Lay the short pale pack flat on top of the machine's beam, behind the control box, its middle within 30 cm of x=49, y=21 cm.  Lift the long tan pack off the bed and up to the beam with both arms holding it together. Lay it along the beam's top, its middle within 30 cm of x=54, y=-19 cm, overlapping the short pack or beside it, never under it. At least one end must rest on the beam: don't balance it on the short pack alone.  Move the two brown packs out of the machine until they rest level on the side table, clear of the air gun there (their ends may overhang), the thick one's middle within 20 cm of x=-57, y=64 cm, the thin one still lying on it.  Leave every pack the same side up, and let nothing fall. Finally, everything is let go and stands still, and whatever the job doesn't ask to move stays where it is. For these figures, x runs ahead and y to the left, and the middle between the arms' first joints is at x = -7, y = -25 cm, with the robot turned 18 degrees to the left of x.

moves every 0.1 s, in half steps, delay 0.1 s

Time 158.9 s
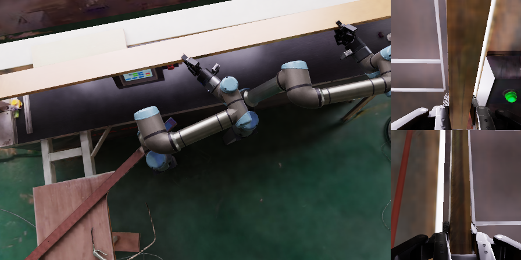C581 R677792431443500582501400500029 L483790383427499568499600500029

R499498523 L492492525
R496500524 L492494525
R496502524 L491494527
R496502530 L490494530
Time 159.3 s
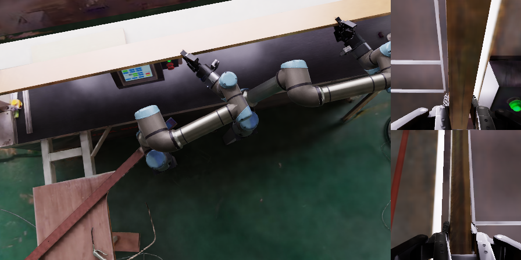C581 R676791436443500582501400500029 L482789389427499568499600500029

R496500530 L490494530500502500490
R497500527 L491496527
R495502526 L491496527
R497504528 L491496527
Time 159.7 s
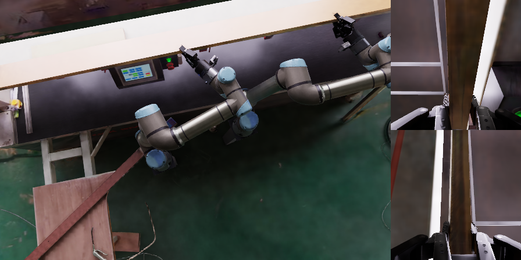C581 R675791441443500582501400500029 L481789395427499569499600500029

R495504532 L490496530
R495502532 L490496530
R497502527 L491496527
R495502526 L492498525
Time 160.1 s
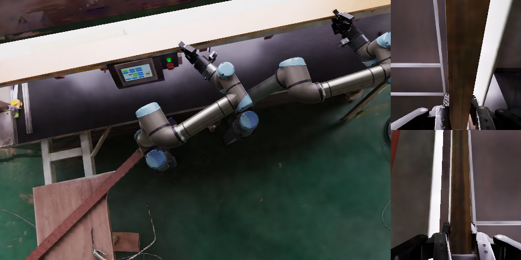C581 R674791446443500582501400500029 L480789400427499569499600500029

R497504527 L491498527
R496506530 L490498528
R497506528 L491498527
R497504522 L491498520
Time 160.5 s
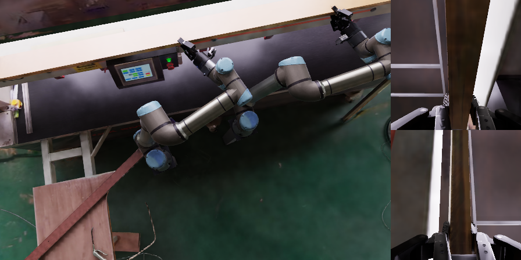C581 R673791452443500582501400500029 L479790405427499569499600500029

R497504520 L492500518
R498506518 L492500516
R498508518 L492500516
R499506516 L493500515
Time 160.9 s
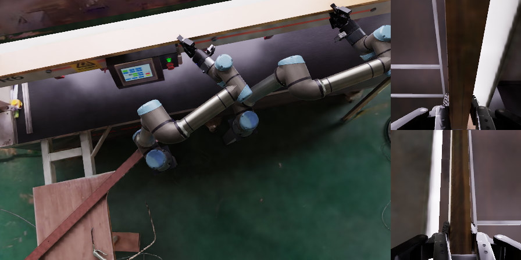C581 R672792455443500582501400500029 L478790409427499569499600500029

R499506516 L493498515
R499506515 L494498513
R501506511 L496498507
R501506509 L496500505
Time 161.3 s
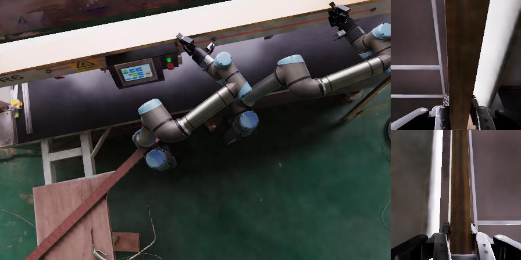C581 R671792458443500582501400500029 L477791412427499569499600500029

R501506509 L496500505
R501508509 L496500507
R501506509 L496500507
R502506507 L494500504
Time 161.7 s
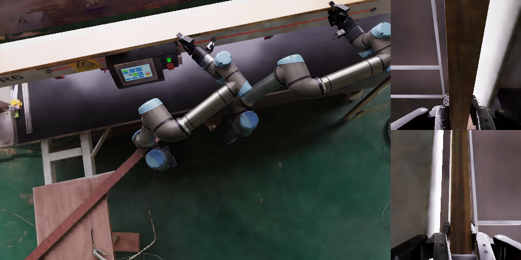C581 R671793459443500582501400500029 L477792413427499569499600500029

R500506506 L494500504
R501506504 L495500503
R500508506 L495498503
R503506505 L495498503
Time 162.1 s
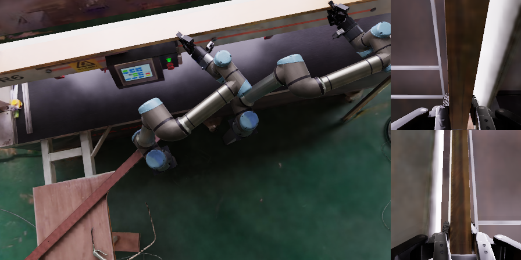C581 R671794460443500582501400500029 L477792414427499569499600500029

R503506505 L495498503
R503504503 L497498501
R501506503 L496500501
R503508503
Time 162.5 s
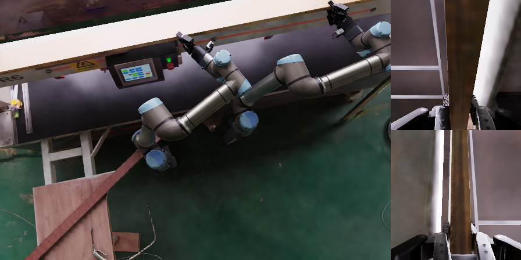C581 R671794461443500582501400500029 L476793415427499569499600500029

R501508503 L496502499
R501506503 L496500499
R501508503 L496502499
R501506503 L496500501
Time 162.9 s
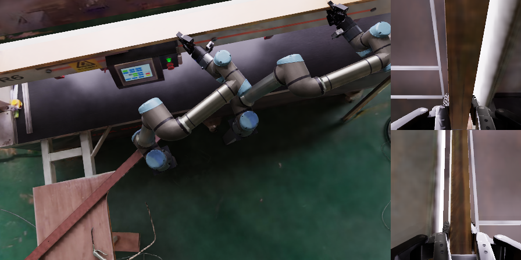C581 R671795461443500582501400500029 L477794415427499569499600500029

R501504503 L496500501
L494498498
L495496496
L495496496
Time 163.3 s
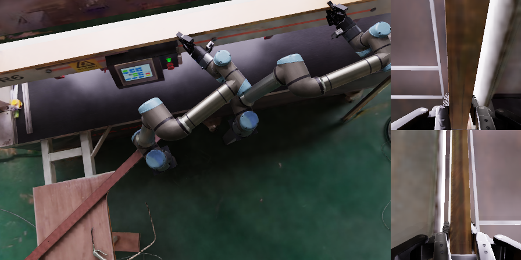C581 R671796462443500582501400500029 L476795416427499569499600500029

L495494496
L495494496
L495494496
L495494496
L495494496
R500500500500502500535 L495494496501500498535
R500500500500502500535 L495494496501500498535
R500500500500502500535 L495494496501500498535
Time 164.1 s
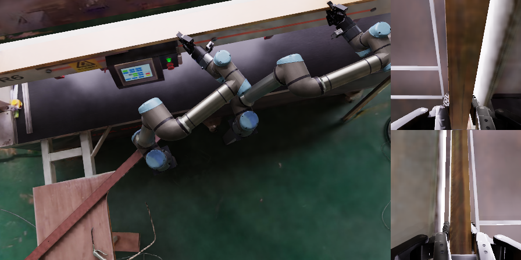C581 R671796462443500582501400500034 L476795416427499569499600500033

R501498498501500498525 L497494497500500500527
R501500498501500498512 L497494497500500500515
L498496499
hold
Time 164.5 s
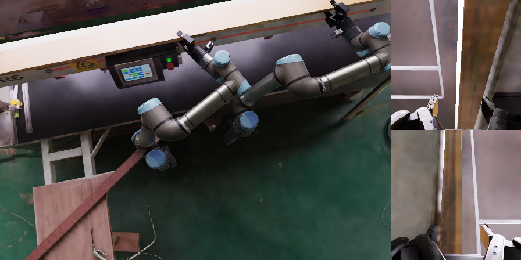C581 R671796462443500582500400500064 L476794415427500569499600499064

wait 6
R508500490 L508500490
R513500479 L517500482
R520500473 L525500475
R515498474500500500506 L525496477500500500506
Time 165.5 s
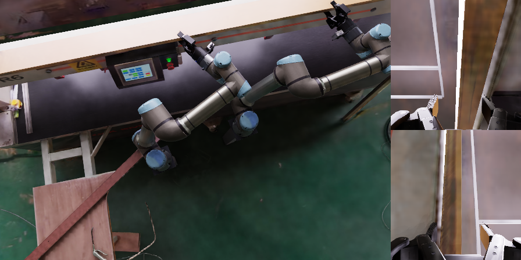C581 R672796459443500582500400500064 L478794414427500569499600500064

R513496473500500500506 L523496476500500500506
R513496473499500502505 L523494476500500500506
R510496478 L517494480
R490480467500500500517 L525478475501500498518
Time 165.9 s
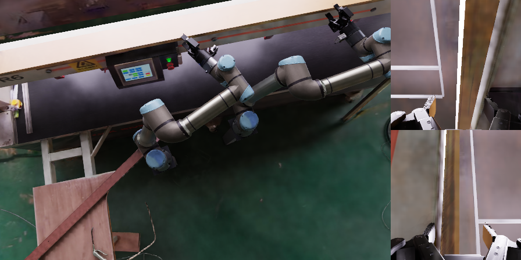C581 R675795455443500582501400500070 L482794410427500569499600500070

R472464452500500500517 L532462469500500500518
R455446434500500500516 L544446458500500500517
R454444430 L546446457499500502505
R469464454 L533466471
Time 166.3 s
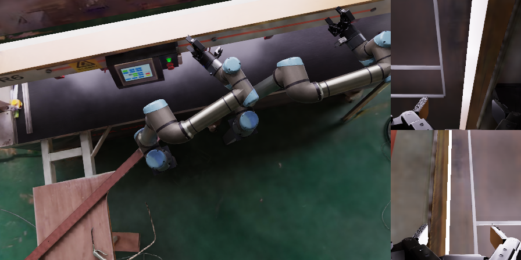C581 R670789446443500582501400501087 L488787404427500569499600500088

R487484481 L515486486
hold
hold
hold
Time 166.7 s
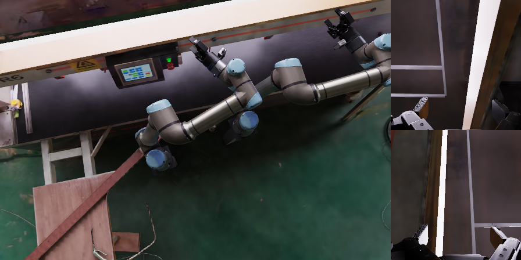C581 R667785441443500582501400500087 L491783401427500569499600500088

hold
hold
hold
hold
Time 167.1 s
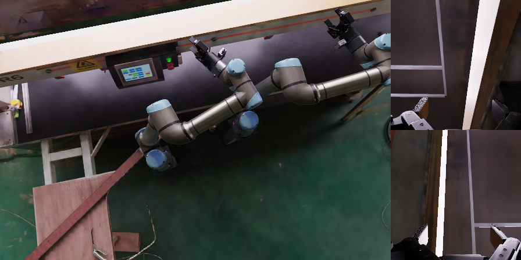C581 R667785441443500582501400500087 L491783401427500569499600500088

hold
hold
hold
hold
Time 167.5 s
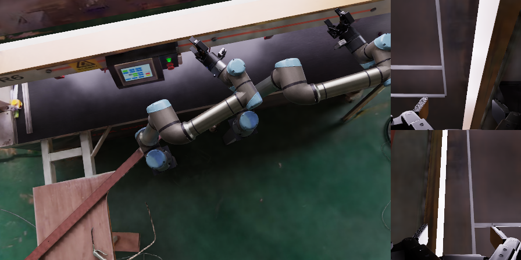C581 R667785441443500582501400500087 L491783401427500569499600500088

hold
hold
hold
hold
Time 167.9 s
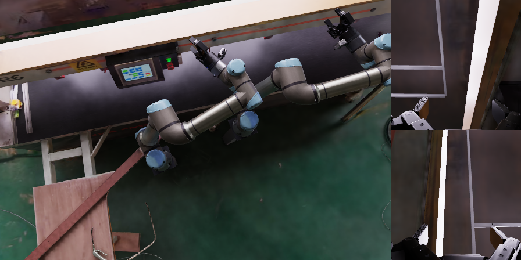C581 R667785441443500582501400500087 L491783401427500569499600500088

done
